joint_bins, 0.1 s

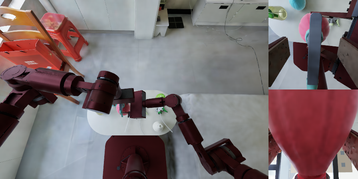R joints 132 -97 -111 -70 54 71 104, 400 69 339, 3 83 -56, -100 3 0, 67. L joints -5 95 0 -98 -72 94 -109, 400 74 425, 0 0 -100, 11 -99 0, 55. Base. Head 0 70. Camera 271 1 977, 34 0 -94, 0 -100 0

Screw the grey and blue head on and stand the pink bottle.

128 128 128 128 128 128 128 91 128 128 128 128 128 128 128 47 128 128 128 128 128
